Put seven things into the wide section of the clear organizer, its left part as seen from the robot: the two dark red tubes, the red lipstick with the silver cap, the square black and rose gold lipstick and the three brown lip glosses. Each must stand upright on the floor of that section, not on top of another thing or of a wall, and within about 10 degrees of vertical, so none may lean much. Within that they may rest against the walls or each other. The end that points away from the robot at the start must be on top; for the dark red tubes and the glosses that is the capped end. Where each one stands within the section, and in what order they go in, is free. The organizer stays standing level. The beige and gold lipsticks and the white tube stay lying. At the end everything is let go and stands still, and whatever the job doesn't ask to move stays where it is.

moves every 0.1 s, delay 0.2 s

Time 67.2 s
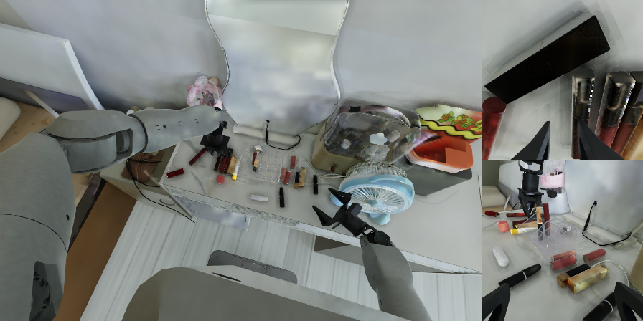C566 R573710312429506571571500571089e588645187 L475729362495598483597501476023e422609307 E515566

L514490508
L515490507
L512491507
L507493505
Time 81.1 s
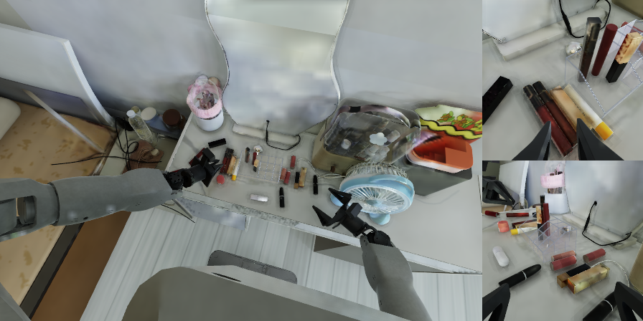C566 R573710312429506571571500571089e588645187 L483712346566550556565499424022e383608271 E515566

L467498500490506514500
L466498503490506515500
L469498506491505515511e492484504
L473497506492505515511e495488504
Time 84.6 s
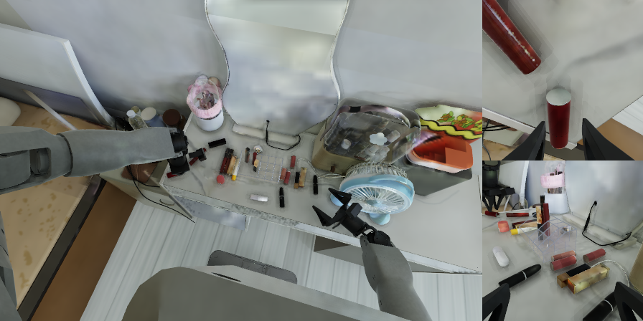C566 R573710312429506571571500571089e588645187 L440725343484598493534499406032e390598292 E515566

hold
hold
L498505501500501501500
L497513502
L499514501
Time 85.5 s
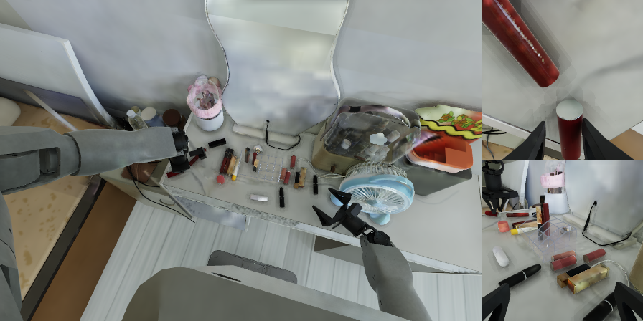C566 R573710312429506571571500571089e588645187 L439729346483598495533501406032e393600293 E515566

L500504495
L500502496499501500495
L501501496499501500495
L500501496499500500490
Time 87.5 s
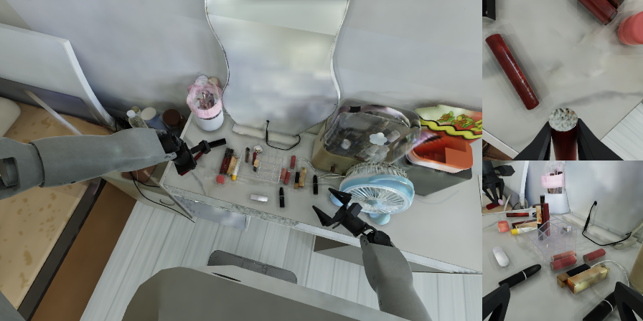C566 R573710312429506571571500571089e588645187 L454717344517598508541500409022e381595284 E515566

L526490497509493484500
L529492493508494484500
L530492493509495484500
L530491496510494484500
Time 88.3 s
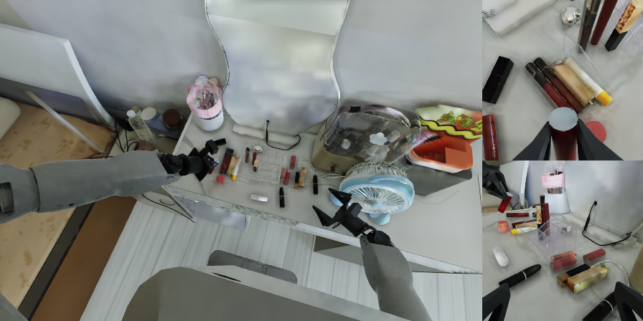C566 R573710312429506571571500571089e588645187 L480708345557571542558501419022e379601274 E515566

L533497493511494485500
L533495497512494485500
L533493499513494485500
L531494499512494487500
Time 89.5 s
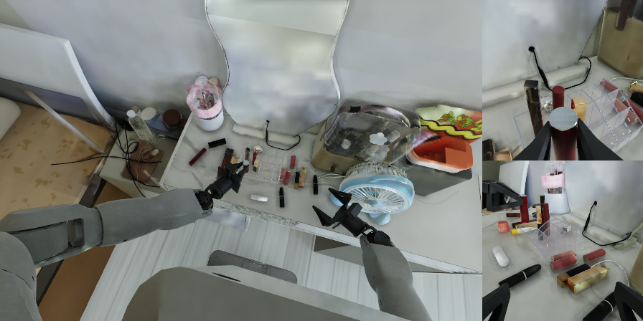C566 R573710312429506571571500571089e588645187 L507706342567519572573500432022e398626262 E515566

L500504502
L500504502
hold
L502498501
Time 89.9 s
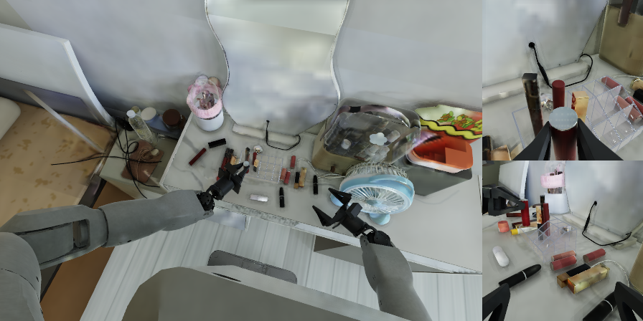C566 R573710312429506571571500571089e588645187 L507709343567519572574500432022e400627262 E515566

L501496502
L501496502
L501497501
L500498500
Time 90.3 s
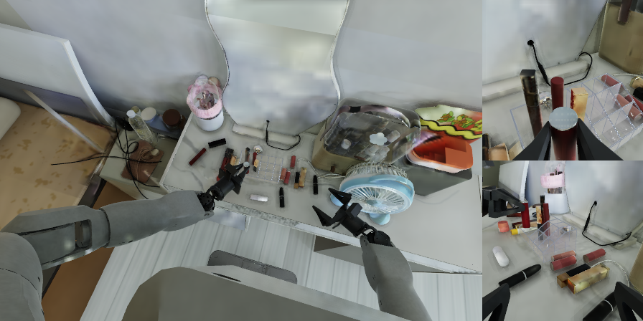C566 R573710312429506571571500571089e588645187 L508710343567519572573500432022e401628262 E515566

L500498500
L500498501
L500498501
L500498501
L500498501
L500498501
L500498501
L500498501
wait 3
L503502504501499500500
L505506507
L507510506
L507509505
L504509502
L502508500
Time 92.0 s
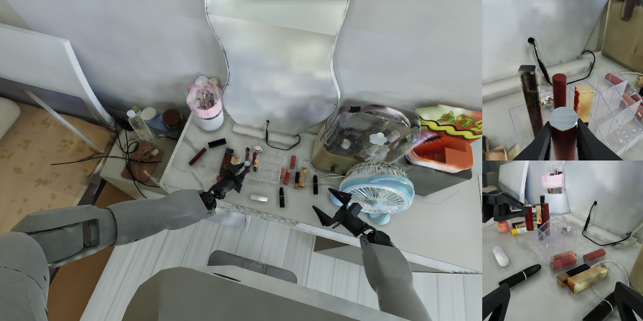C566 R573710312429506571571500571089e588645187 L509712344566518573574501432022e404630262 E515566

L501507500
L502505500e507504494
L502502500e505504493
L502501499
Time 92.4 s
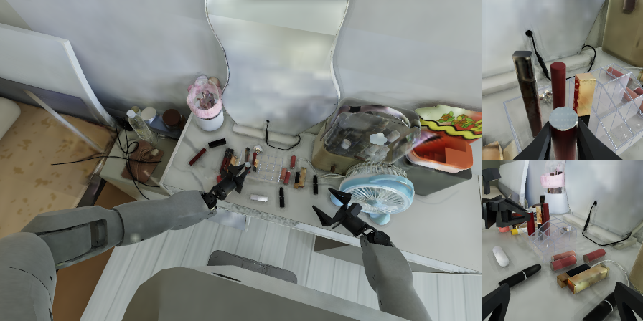C566 R573710312429506571571500571089e588645187 L509717345567518572573501432022e407632262 E515566

L501503495499500500514
L500503495499500500508
L500501496
L500500497
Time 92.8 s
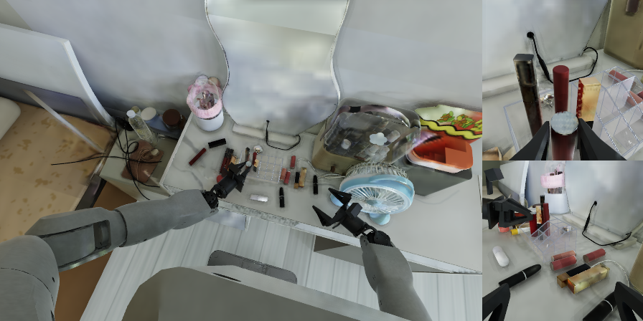C566 R573710312429506571571500571089e588645187 L510716347566517573574501433025e409633261 E515566

L500501497
L500500497
L497498495
L494497493
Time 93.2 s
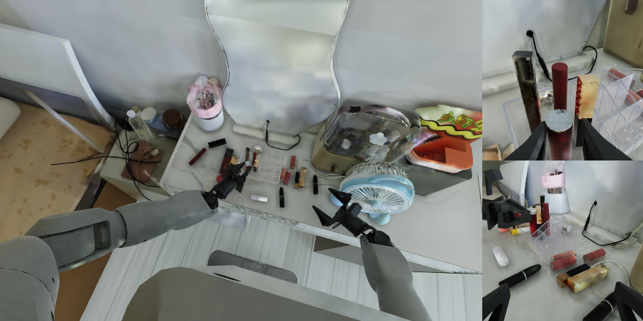C566 R573710312429506571571500571089e588645187 L510717346566518573574500433030e408633261 E515566

L487494486
L480492481
L475495492494497506500
L475499504488494511500e476484497
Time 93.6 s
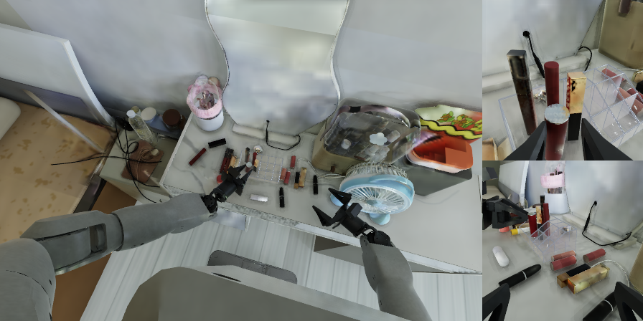C566 R573710312429506571571500571089e588645187 L509715342567517572574499432030e406632259 E515566

L479496512486493512500e479484501
L482491517487493511500
L485492513486494511500
L484493514485493511500
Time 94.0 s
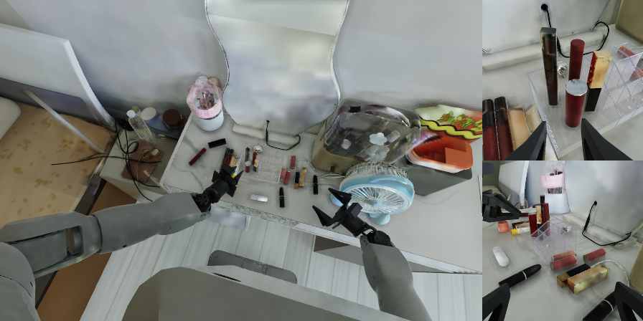C566 R573710312429506571571500571089e588645187 L500716342557538573579499438030e397627258 E515566

L485491516485493511500
L487490518486493510500
L489490517486493509500
L489492515485493509500
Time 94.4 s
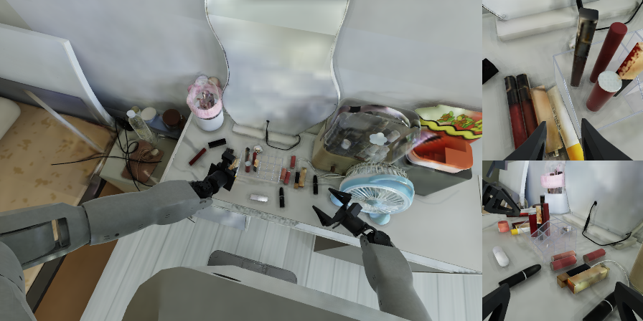C566 R573710312429506571571500571089e588645187 L494716345542563565584499446030e394623262 E515566

L491491514485494509500
L491491515485494508500e509502509
L493490516485493507500e513505509
L497493512484493507500
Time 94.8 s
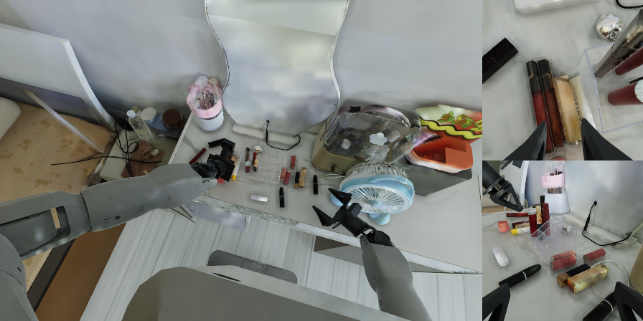C566 R573710312429506571571500571089e588645187 L489716349526581552589500455030e395622266 E515566

L500497506482494507500
L499495510483493506500
L498491515484493505500
L497491516484493505500
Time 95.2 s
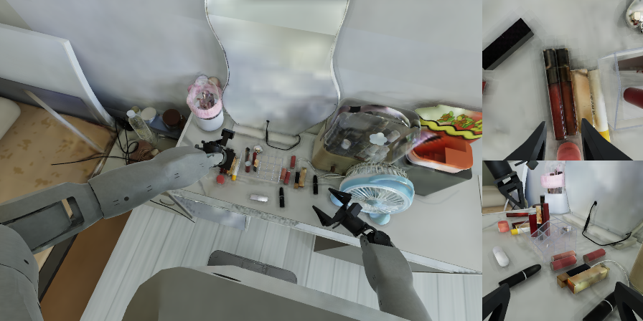C566 R573710312429506571571500571089e588645187 L486715352512594532593500464030e401624271 E515566

L498492513483493505500e520494531
L500493512483493505500e520490535
L499496515484495504500e521489535
L497497524488495504500
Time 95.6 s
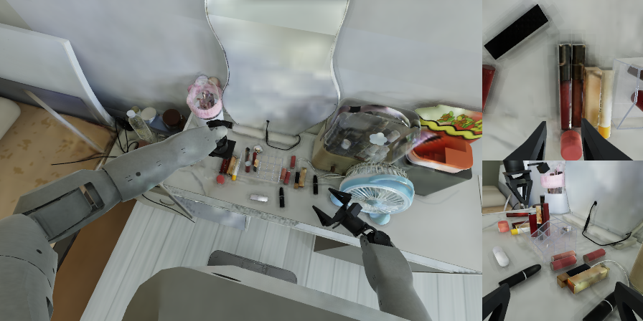C566 R573710312429506571571500571089e588645187 L484714354503600508597500474030e409626278 E515566

L501498518494498502500
L503502508497500501500e506487520
L503503503e500485517
L498502507499499501500
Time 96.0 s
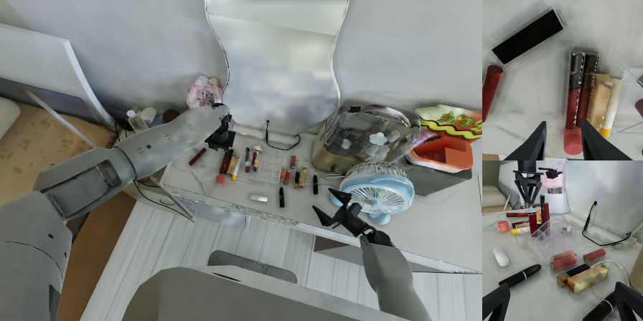C566 R573710312429506571571500571089e588645187 L483714360498600493598501479030e416623288 E515566

L494498514
L496498513500499501500e502486516
L500500508499500500506e501484519
L501499509499500500506
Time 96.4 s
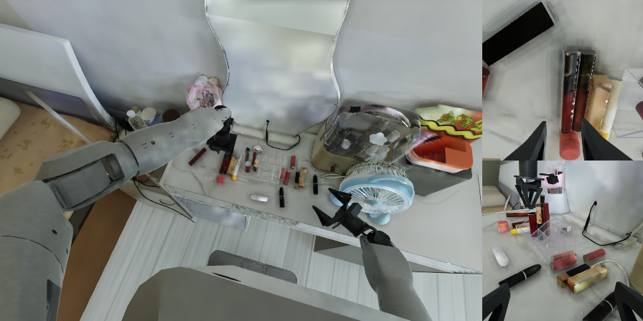C566 R573710312429506571571500571089e588645187 L484718359497600490598500479030e417620292 E515566

L499496514500499500505
L499499511e505487515
L501503505499501500500e505486517
L501500509
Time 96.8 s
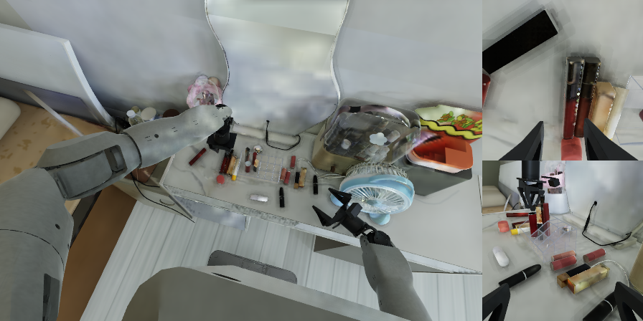C566 R573710312429506571571500571089e588645187 L484720360497599488598500479035e419617297 E515566

L500497514500499501500
L501498511e508488515
L503501505499500500495e508487516
L502500509499500500495
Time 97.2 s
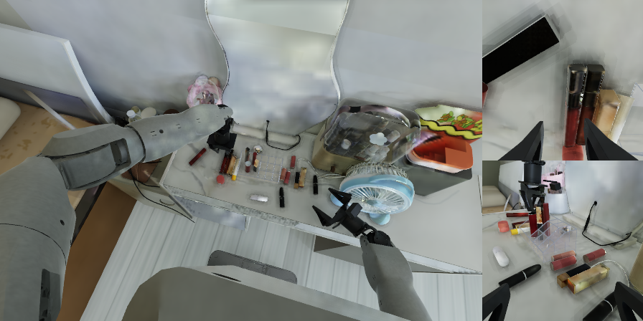C566 R573710312429506571571500571089e588645187 L483723362497599486598501479035e421614301 E515566

L502497514500500500491
L502499509499500500494
L502502505e510492511
L502503504498500500500e511491511
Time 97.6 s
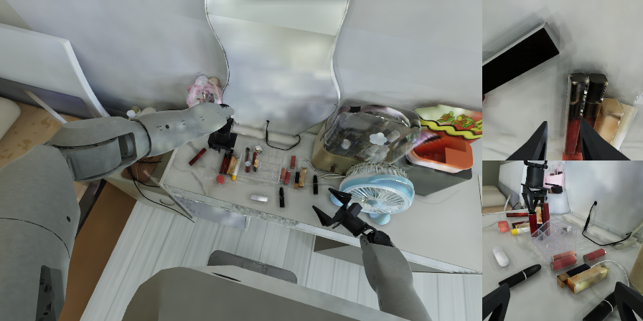C566 R573710312429506571571500571089e588645187 L484725363496599484598500479028e424612304 E515566

L502497508
L503492510
L502493506
L501496502
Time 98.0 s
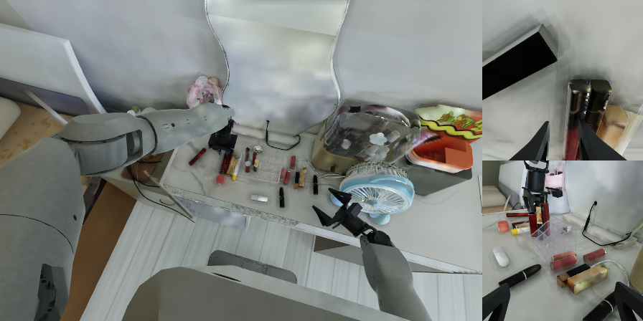C566 R573710312429506571571500571089e588645187 L484727363496598482598500479025e427611307 E515566

L500497502
L500497502
L501497502
L501497501
L501497501
L500498501
hold
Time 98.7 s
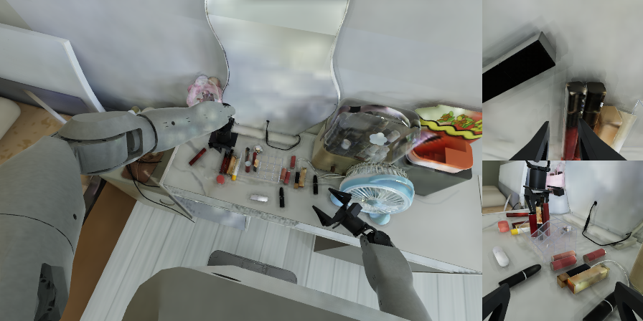C566 R573710312429506571571500571089e588645187 L484726364496598482598500479025e427611307 E515566

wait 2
L500500499501501500500
L501502497
L500503497500502501500
L500505496
L501505495500502500500e503496504
L501505495e502495503
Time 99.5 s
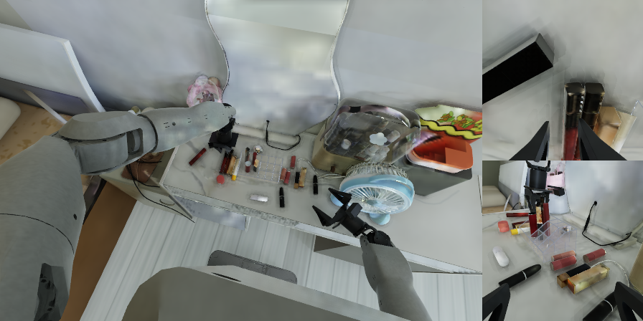C566 R573710312429506571571500571089e588645187 L485727364496598483597500478025e428611307 E515566

L498505500
L499505503
L498504503
L495502501
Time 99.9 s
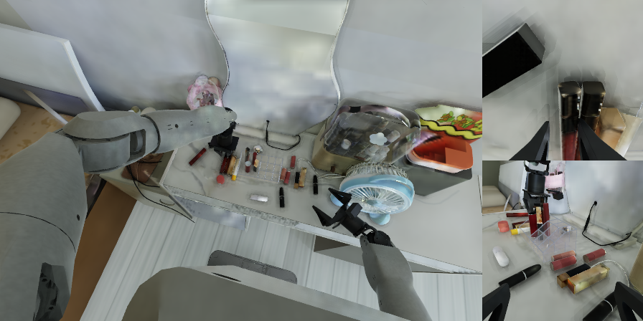C566 R573710312429506571571500571089e588645187 L485729362496598482597500476025e428611308 E515566

L493500500
L491500501
L491500501
L489500501
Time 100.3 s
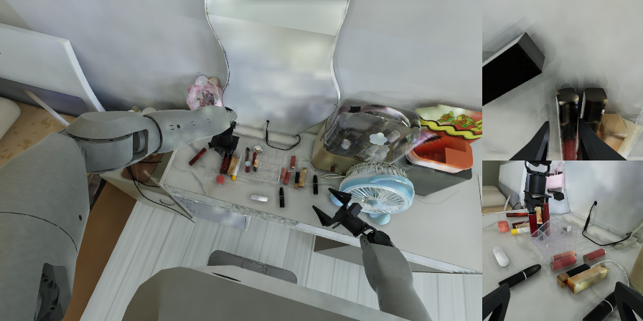C566 R573710312429506571571500571089e588645187 L485730363496598483597500476025e430611308 E515566

L488499502
L488499502
L489499502
L490499501
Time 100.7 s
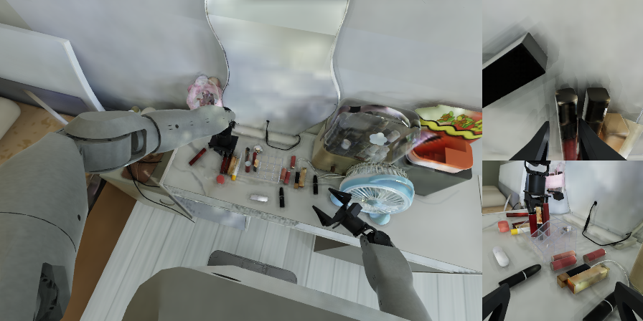C566 R573710312429506571571500571089e588645187 L485730363498598482597498476025e429611308 E515566

L491498500
L491498500
L492496501
L495493501
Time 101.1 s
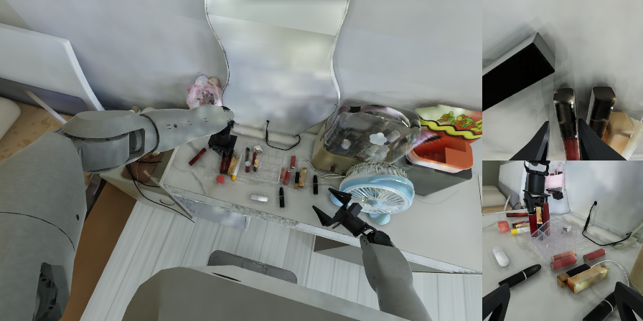C566 R573710312429506571571500571089e588645187 L484730363498598482597498476025e428610308 E515566

L502490500
L510487499500497500500
L509492500
L504498501
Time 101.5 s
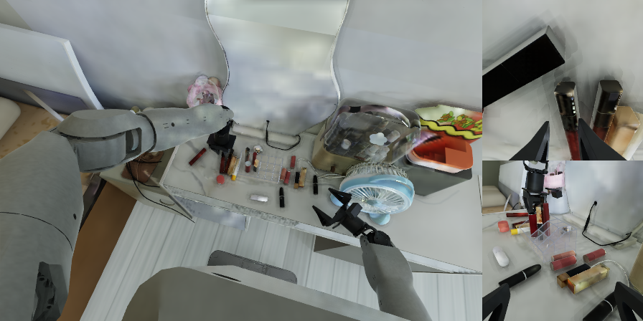C566 R573710312429506571571500571089e588645187 L483728363495598482597500476025e427609308 E515566

L498503501
L496504501
L498503499
L500502498
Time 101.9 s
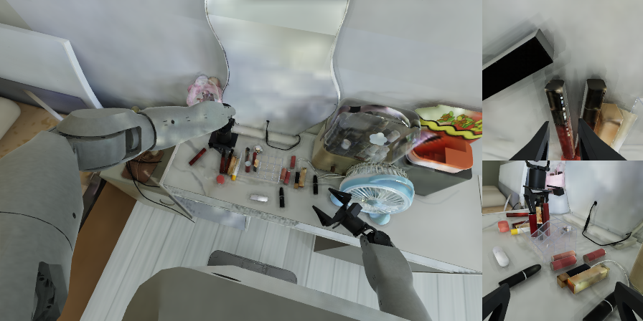C566 R573710312429506571571500571089e588645187 L484726363496598482598500478025e427609308 E515566

L500501498
hold
L498500499
L498500499
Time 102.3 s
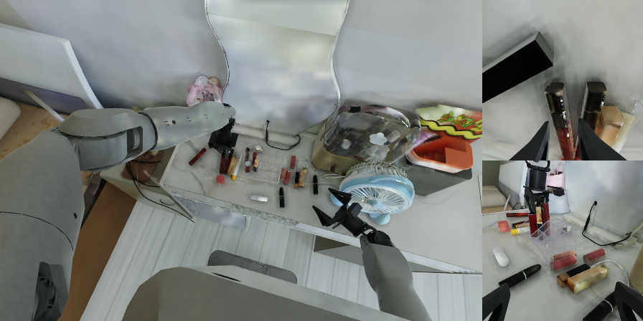C566 R573710312429506571571500571089e588645187 L485727364496598483598500478025e427610308 E515566

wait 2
L497504498500493500507
L496507497500485500507
L496509496499488501505
L497509496499496501500
L500507499
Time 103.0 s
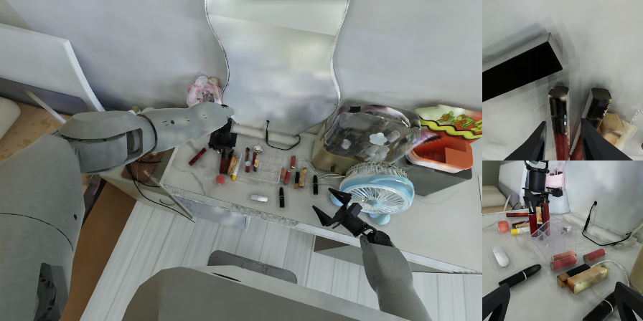C566 R573710312429506571571500571089e588645187 L484728364499599483599500490030e427611307 E515566

L503505500
L504503498
L502502498e502505495
L500500498500501500495e500504495
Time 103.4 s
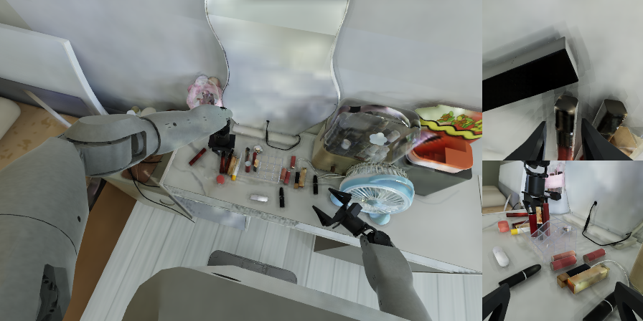C566 R573710312429506571571500571089e588645187 L483731364498598483600501492030e429612306 E515566

L500501497499500499495
L499500497499500500490
L500499499500500500490
L501498501500500500490
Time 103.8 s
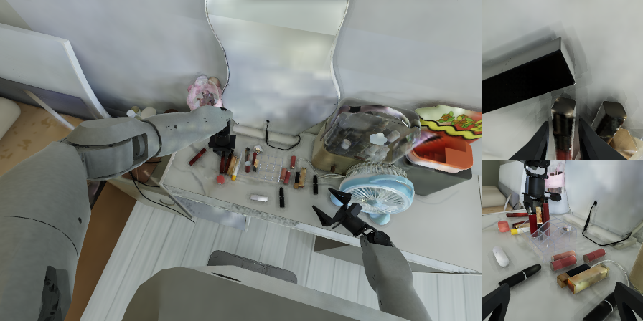C566 R573710312429506571571500571089e588645187 L483732363498598483600500492024e430614305 E515566

L500498500500500500491
L501498500500500500495
L501498500500500500495
L500490499500500500495
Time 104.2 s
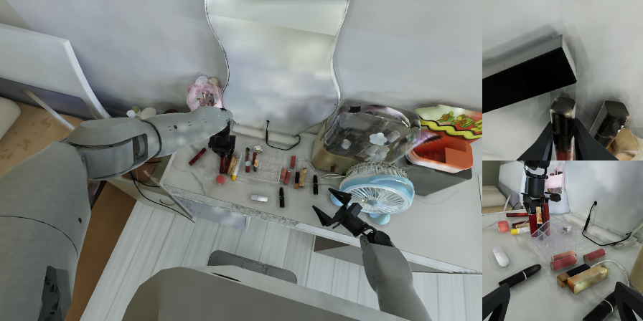C566 R573710312429506571571500571089e588645187 L483732363498598483600500492018e429614305 E515566

L500481498501500500505
L502468496505500498500
L495459497509499499500
L493456493512501499500
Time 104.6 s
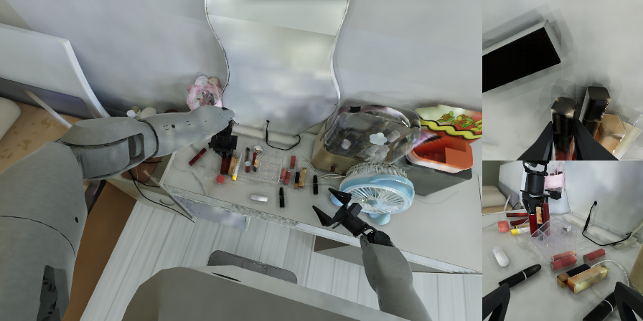C566 R573710312429506571571500571089e588645187 L485728361498599484600500491018e425612305 E515566

L494458490514502499500
L500469483516505498500
L504479478517508498500
L506487472517509497500
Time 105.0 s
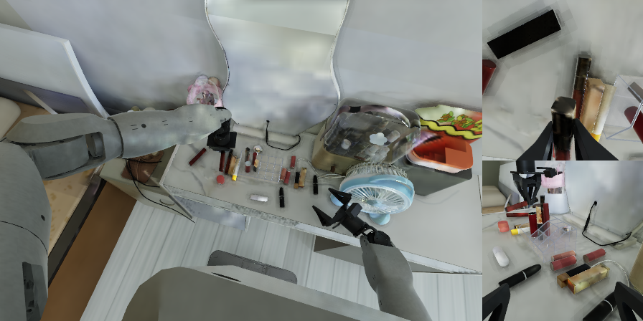C566 R573710312429506571571500571089e588645187 L485714360500600499599500490018e410606303 E515566

L507490468516509497500
L507488471516508496500
L506487475517508495500
L506488478517508495500
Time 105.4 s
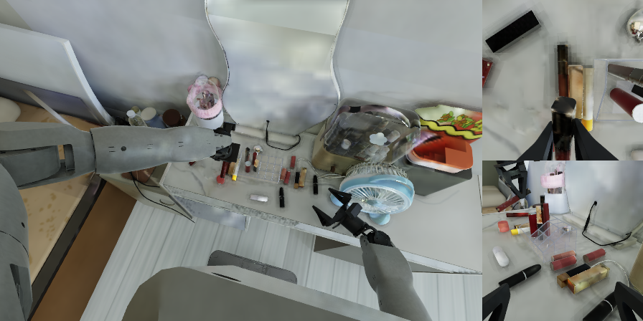C566 R573710312429506571571500571089e588645187 L489707350506596527597501477018e398603296 E515566

L507489479517508495500
L510491480516509494500
L512491483516509493500
L511491488516508493500e491507481
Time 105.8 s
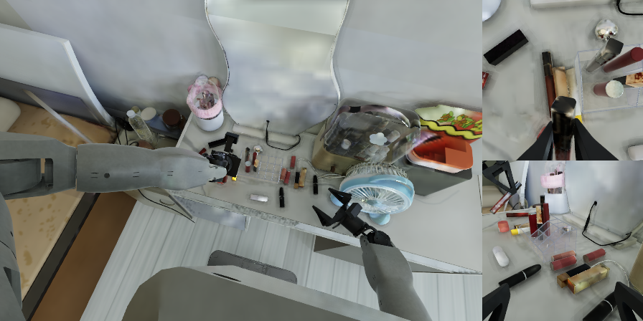C566 R573710312429506571571500571089e588645187 L492702343517585550594501466018e392602291 E515566

L512492490516508493500e493509480
L512495490515508492500
L513498489514509492500
L514498496515509491500
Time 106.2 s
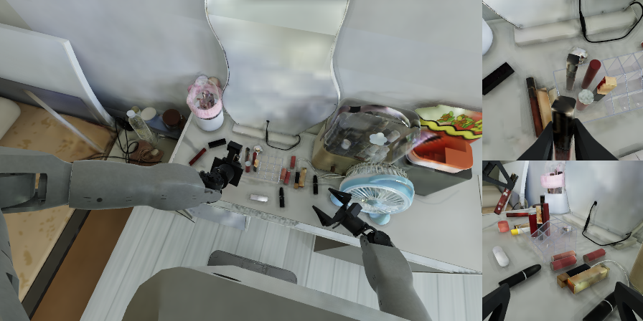C566 R573710312429506571571500571089e588645187 L498698340533568566589501454018e389605285 E515566

L515497503516508490500e504513487
L518497504515508490500e507515487
L518499500513508490500
L518502497513509490500
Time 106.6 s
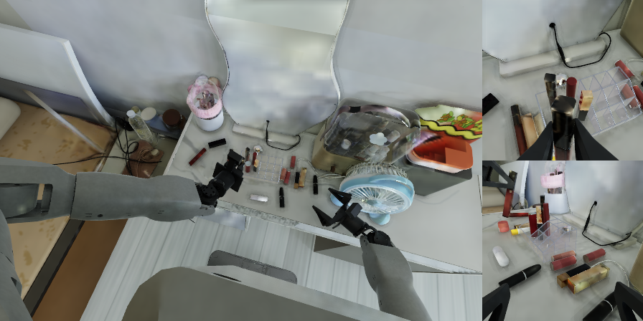C566 R573710312429506571571500571089e588645187 L503696340549546574583501444018e390608281 E515566

L517499501513508489500
L511499502508505493500
L508504501504503496500
L506505500504503497500
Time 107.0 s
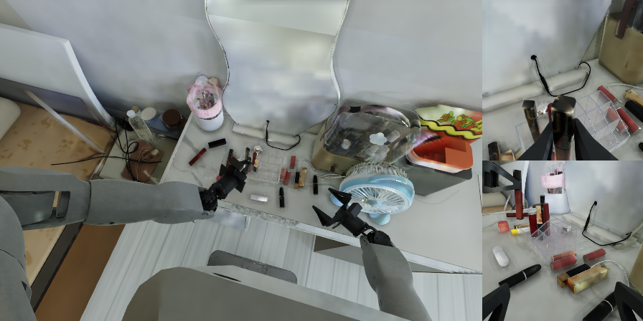C566 R573710312429506571571500571089e588645187 L509696340562526574577501436018e393613279 E515566

L505507501504502497500
L504505499502501498500e506508493
L504505498e504506493
L501507497
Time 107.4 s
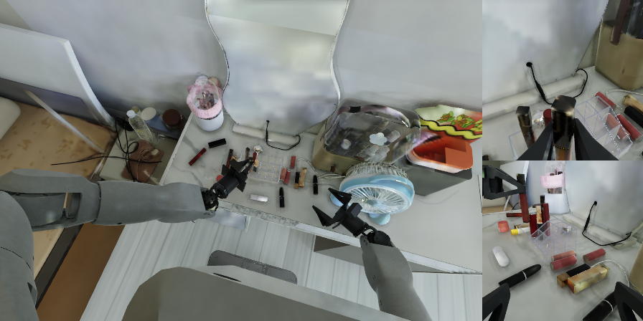C566 R573710312429506571571500571089e588645187 L511698342565519573574501433018e397616279 E515566

L501508497
L501506499
L501503498
L501500498
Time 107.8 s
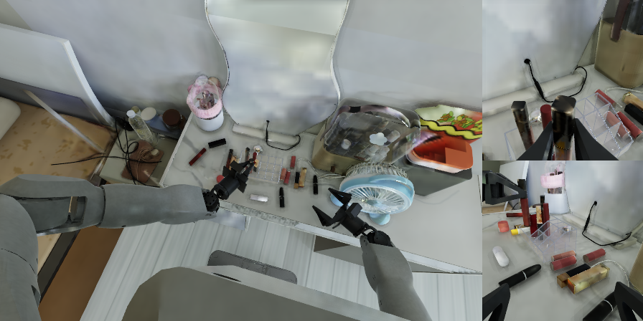C566 R573710312429506571571500571089e588645187 L512701341566518573574501433018e398619277 E515566

L501499498
L501498499
L501498498
L501498499
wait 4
L504503502
L508508504
L508512503
